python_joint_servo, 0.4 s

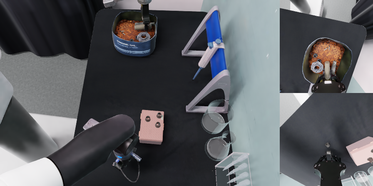R joints 95 18 -125 -72 10 -8 58, 463 -103 48, 1 0 -100, 50 86 0, 16. L joints -99 56 122 -60 39 -61 -32, 468 476 108, 5 1 -100, -27 96 0, 21. Camera 533 -286 888, -6 48 -88, 99 12 0
right.servo_j([1.663, 0.320, -2.184, -1.258, 0.177, -0.146, 1.010])
right.gripper.move(0.016)
left.servo_j([-1.728, 0.973, 2.125, -1.041, 0.681, -1.068, -0.563])
left.gripper.move(0.021)

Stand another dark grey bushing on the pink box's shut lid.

right.gripper.move(0.000)
left.servo_j([-1.721, 0.953, 2.165, -1.026, 0.694, -1.041, -0.512])
left.gripper.move(0.000)
